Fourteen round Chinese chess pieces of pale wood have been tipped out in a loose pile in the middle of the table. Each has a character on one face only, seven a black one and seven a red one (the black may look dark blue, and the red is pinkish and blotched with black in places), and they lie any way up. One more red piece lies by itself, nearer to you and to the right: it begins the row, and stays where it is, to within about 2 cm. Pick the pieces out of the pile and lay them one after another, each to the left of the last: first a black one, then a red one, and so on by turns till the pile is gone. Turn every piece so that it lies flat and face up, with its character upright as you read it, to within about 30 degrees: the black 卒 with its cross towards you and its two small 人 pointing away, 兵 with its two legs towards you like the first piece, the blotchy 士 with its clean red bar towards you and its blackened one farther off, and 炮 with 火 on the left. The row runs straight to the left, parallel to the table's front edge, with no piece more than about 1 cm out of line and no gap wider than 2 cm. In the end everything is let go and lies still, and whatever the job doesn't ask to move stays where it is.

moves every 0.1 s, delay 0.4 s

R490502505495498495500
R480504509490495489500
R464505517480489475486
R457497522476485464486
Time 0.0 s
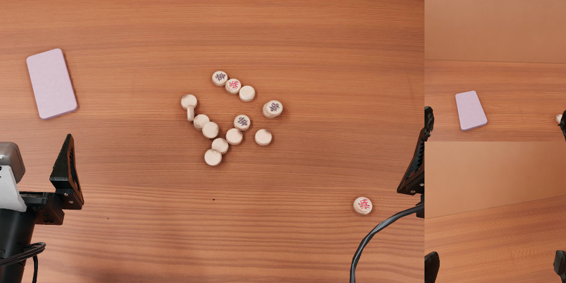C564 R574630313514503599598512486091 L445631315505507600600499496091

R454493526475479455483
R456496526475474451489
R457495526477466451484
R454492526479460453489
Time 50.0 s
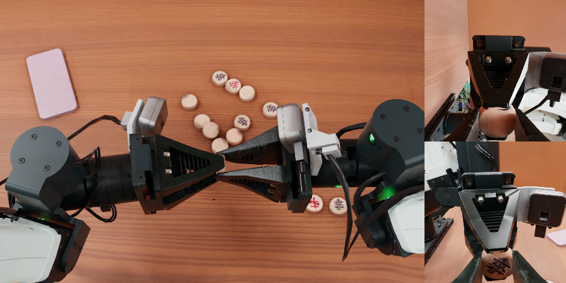C564 R501632304400500498498500600023 L502632305599499513499400499023

R522500501499501499490 L477500497498498501500
R529505501492506496490 L469504498496493504500
R530510498486510493490 L467509500492488506500
R526516497485513490490 L469509502494485509500
R522519501487515488490 L470509508496483512500
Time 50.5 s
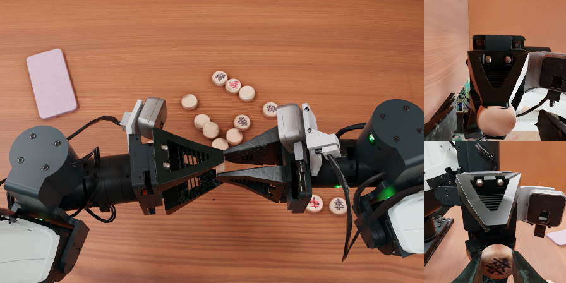C564 R502632305400500499499500600023 L501632305599500514500400500057

R520525507488518482490 L468512516496480518500
R519528512488520477490 L466510526498478524500
R518529519489521467490 L459511535496477537500
R518531524489522458490 L452518541490477548500
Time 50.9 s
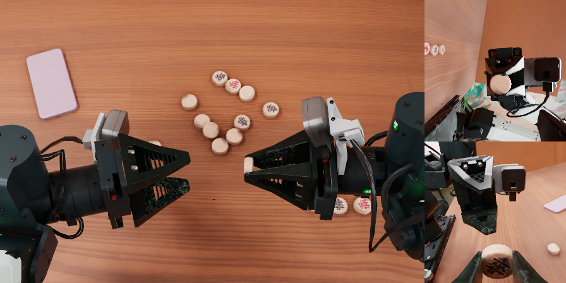C564 R510635305401511508511526596023 L490636305596512525507402518057

R519537525489520449490 L444524545485483558500
R522542527490517443490 L439532545480489564500
R524549527490514440490 L437536542475499564500
R526551525491510438490 L434537540472506562500
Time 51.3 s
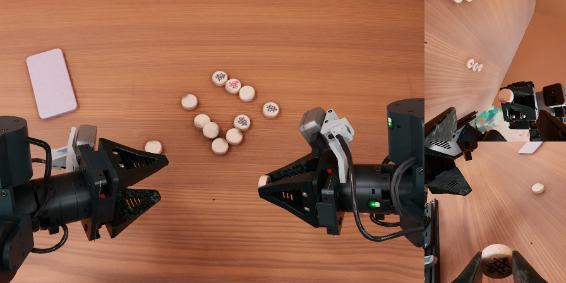C564 R516647304412543518539548579023 L481643307582543537527413542057

R523546520496507449490 L442530535477509549500
R519539517501504461490 L451523529483511537500
R518528510501503475490 L467511518491508523500
R515521506500503484490 L479505511497504513500
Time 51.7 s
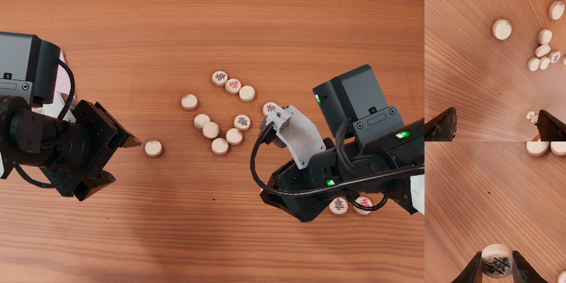C564 R518658306446584512568534566023 L469652317544586524560451563057

R513515503499502490490 L488501506499502507500
R510513501498501492490 L492501504499500504500
R508511500498501494490 L494500504499499503500
R507509500498501495490 L494501504499499503500
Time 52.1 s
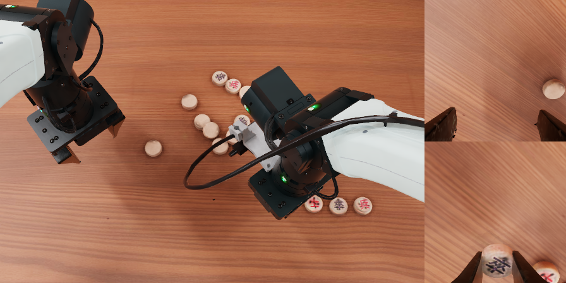C564 R523672308490599505578505562023 L456660326507600500578495562057

R504506500499500497490 L495501503
R503505501 L497502501
R501504501 L498501500
R501504501
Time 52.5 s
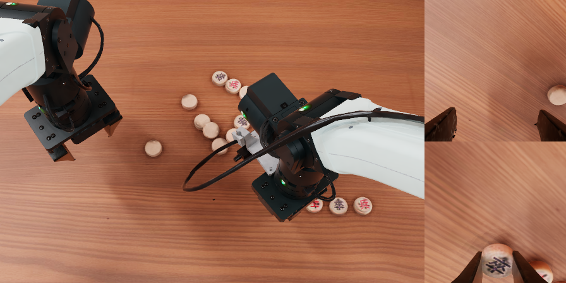C564 R527676308500600503579498561023 L454660327502600501580498560057

R501504501
R501504501
R501503500
hold
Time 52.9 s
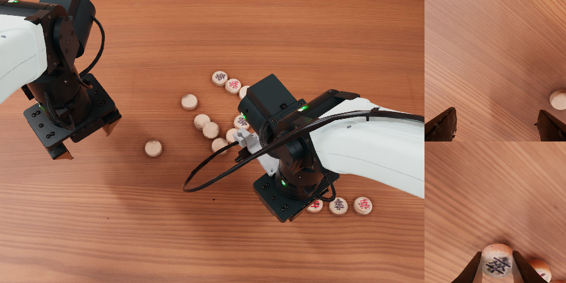C564 R527676308501600503579497561023 L453661327500600500580500560057

hold
hold
hold
hold
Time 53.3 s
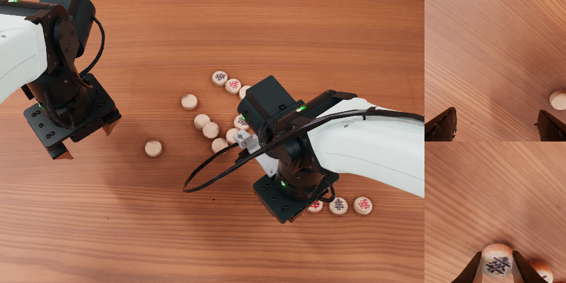C564 R528677308502600502579497561023 L453661327500600500580500560057

R500501500
R500503501
R500503500500500499514
R499502500500500500509
R499500501500500500507
hold
R497488505504500503500
R495478507507500505500
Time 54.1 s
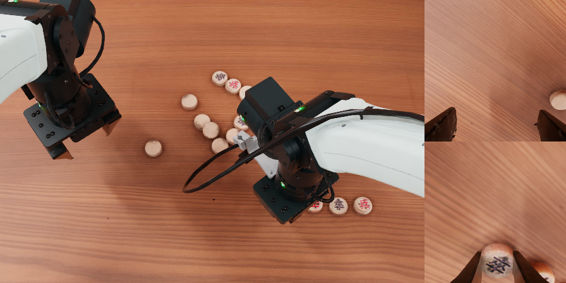C564 R528678308503600501579497561024 L453661327500600500580500560057

R487462515509500508500
R480451522510499509500
R462456539513498513506
R449465550515496516506
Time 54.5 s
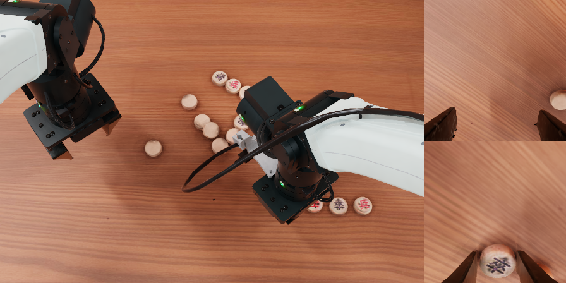C564 R528678308503600501579497561032 L453661327500600500580500560057

R441475555515494518508
R439484553513493517505
R445501544511493515500
R450513537510493514500
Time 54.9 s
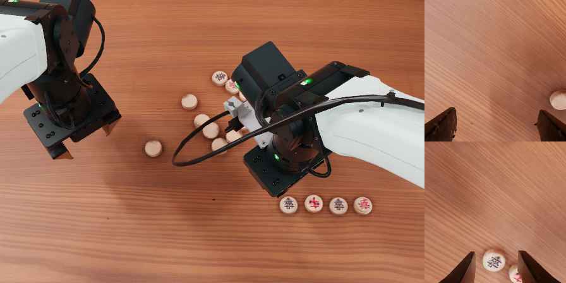C564 R520664319493599515580496560035 L453661327500600500580500560057

R470525516505493510500
R486530501501494506500
R496521491499496503500
R501517488496497500500
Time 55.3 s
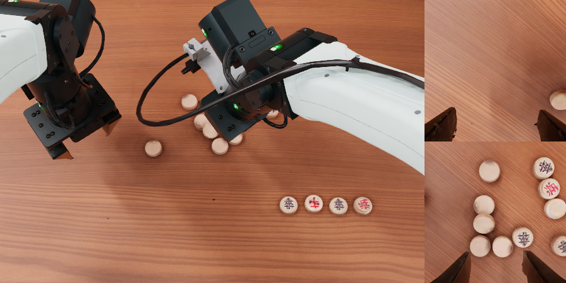C564 R504659338477592533578497563042 L453661327500600500580500560057

R501512489496497500500
R499509491497497500500
R500509491497498500500
R500509491497498500500
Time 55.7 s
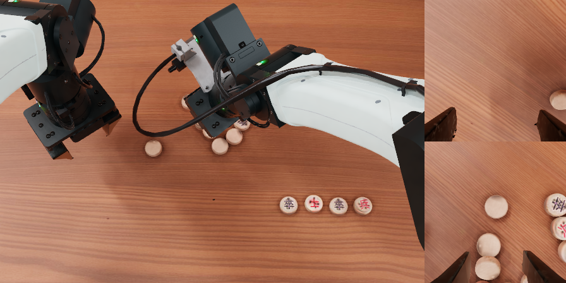C564 R497666345468586539576498565042 L453661327500600500580500560057

R500508492497498500500
R499505494
R498502497
R499501498
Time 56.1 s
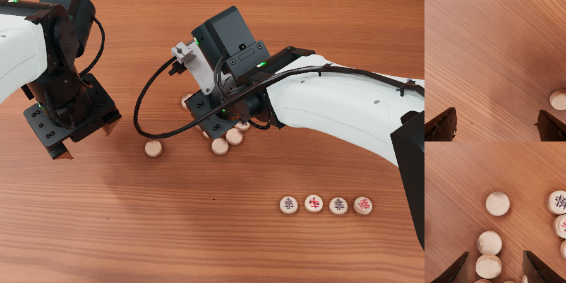C564 R497667344468587538575499566042 L453661327500600500580500560057

hold
hold
hold
hold
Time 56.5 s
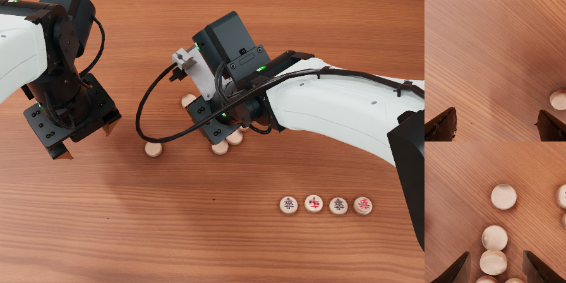C564 R497668342467587536574500567042 L453661327500600500580500560057

R500506497498500500500
R500512494496499499500
R501516493495499498500
R503518493495499497500
R504515496496500497500
R505513497497500497500
R504510498498500498500
R504507498
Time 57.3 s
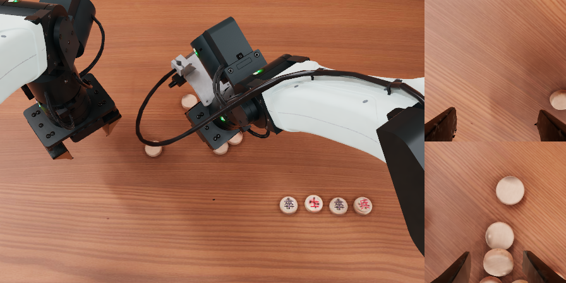C564 R497671341467589533574502568042 L453661327500600500580500560057

R503504499
R502502500
hold
R501501501
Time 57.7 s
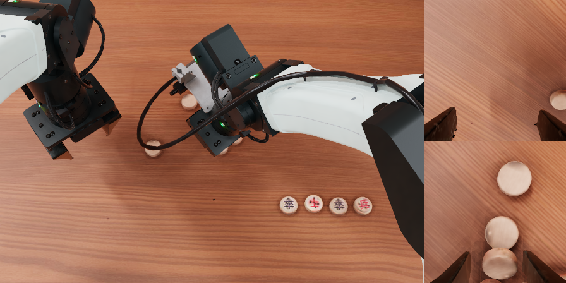C564 R497675340469590530573502568042 L453661327500600500580500560057

R501500501
R501500501
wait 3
R501500501500501499472 L507494498504502495500
R501501501500501499472 L513488496508504491500
R501500501500501499472 L523478490517510483500
R501500501500501499477 L531468487526516476500
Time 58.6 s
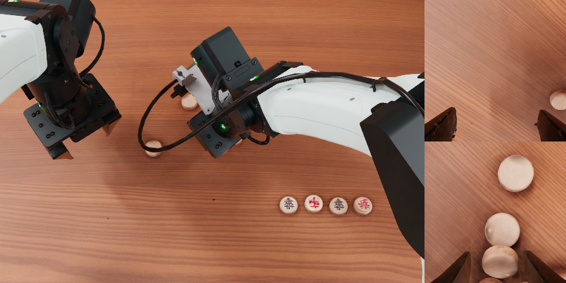C564 R498676340470591530573502568042 L453661327500600500580500560057

R499482504503501502477 L536463483532522471500
R496465506506500505477 L538464482535527470500
R498445500511490511490 L539468480536532471500
R498425496517479517490 L540470479537535473500
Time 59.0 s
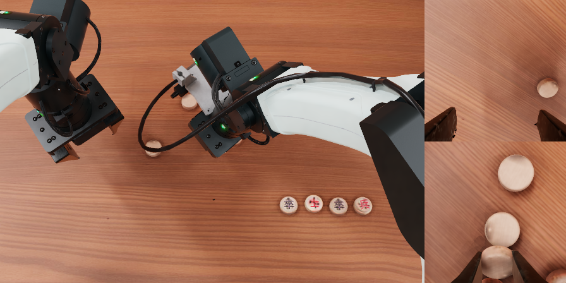C564 R498676340470591529573502568023 L457657326510599511581485556057

R502419482527464523490 L539470478538537476500
R505426471534453526490 L539469477540538478500
R508440459541447522490 L538469476542539481500
R505447454546445519490 L538469473542540483500
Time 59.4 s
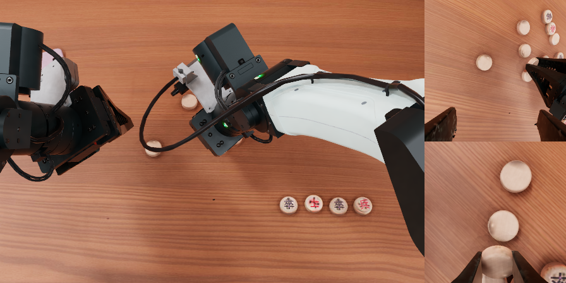C564 R498670339466588532570502571023 L466646324544580541580444522057

R504449453552447516490 L537470471542539486500
R504449453557449515490 L535470470542539487500
R505448452561453514490 L534474468540537490500
R507450450563456513490 L533480467535536492500
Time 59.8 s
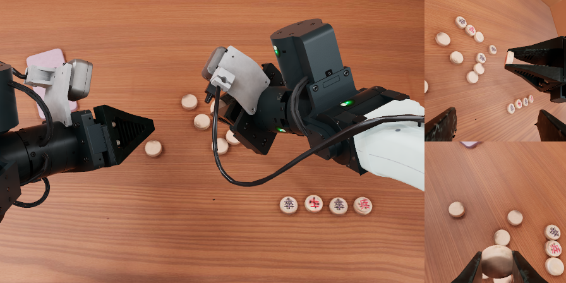C564 R502649334432561540540484590023 L477636321575545549564430467057

R509450448563460512490 L532483466531533495500
R511451448563464511490 L530484468528530497500
R510458454552471508490 L525488473522524498500
R509467460540478506490 L519490479517518499500
